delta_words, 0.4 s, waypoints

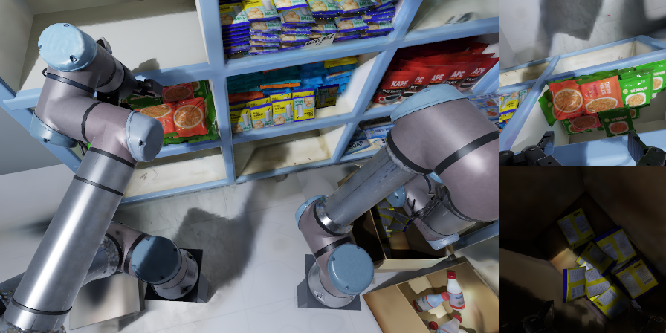R 590 1072 419, 13 99 2, -77 9 63, 87. L -292 594 545, 1 88 48, -100 -1 4, 88. Camera 1346, 0 87 49, 100 0 0

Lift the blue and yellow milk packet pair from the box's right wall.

R right 27 down 119 near 22 tipaway 2 cw 1 tipright 5 open 1
